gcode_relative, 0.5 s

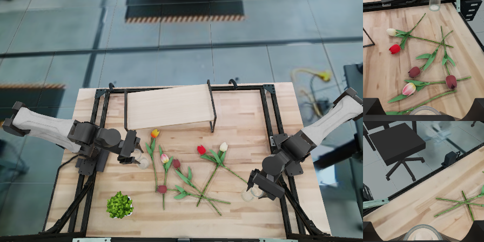R -190 -257 169, -64 42 -65, 55 84 0, 43. L -51 196 163, -14 -75 -65, -98 18 0, 43. Camera -302 -28 1035, 43 5 -90, 1 -100 -5

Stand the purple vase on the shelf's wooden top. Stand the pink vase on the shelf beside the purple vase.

T1 G91 G1 X92.6 Y75.8 Z45.5 A0.3 B0.3 C-24.1 S22.3
T2 G91 G1 X54.0 Y-18.7 Z61.7 A-0.2 B0.0 C11.9 S22.2
